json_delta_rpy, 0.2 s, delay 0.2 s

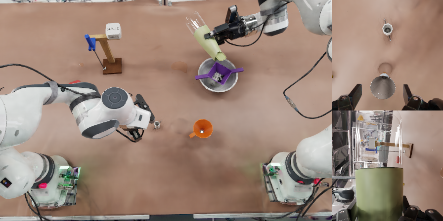R 543 -171 218, -28 95 -15, 15 -11 -98, 68. L 155 155 140, 0 0 -100, -86 -51 0, 68. Camera -82 9 1055, 33 0 -94, -1 -100 -1

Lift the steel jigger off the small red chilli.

{"right": {"position": {"x": -10.2, "y": 16.2, "z": -1.5}, "rotation": {"roll": -2.4, "pitch": 4.9, "yaw": -0.3}, "grip": 0.33}}
